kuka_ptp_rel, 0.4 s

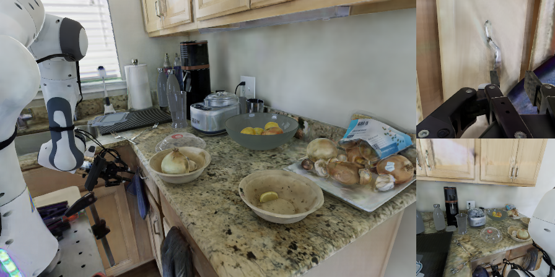R joints 62 64 11 -101 -99 115 70, 333 480 -111, 84 -10 -53, -53 4 -85, 34. Camera 122 -482 412, 51 78 -37, 83 -56 -5

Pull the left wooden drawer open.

PTP_REL {A1 0.14, A2 -0.19, A3 -0.23, A4 -0.30, A5 -0.34, A6 0.21, A7 0.52}
